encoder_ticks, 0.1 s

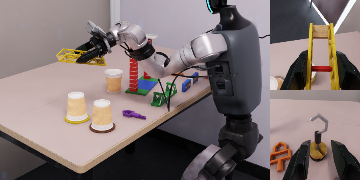R joints -5 -32 -30 6 25 16 35, 311 -329 76, 97 13 -21, 13 -99 -1, 33. L joints -69 15 39 -12 -22 72 66, 351 345 212, 49 78 -39, 87 -43 23, 36. Camera -489 1169 564, 55 -75 -37, -80 -60 1
1989,1684,1701,2114,2331,2226,2450,33,1265,2218,2497,1913,1802,2871,2800,36

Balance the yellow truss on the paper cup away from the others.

1989,1684,1701,2114,2331,2226,2450,34,1294,2187,2555,1895,1846,2849,2877,24
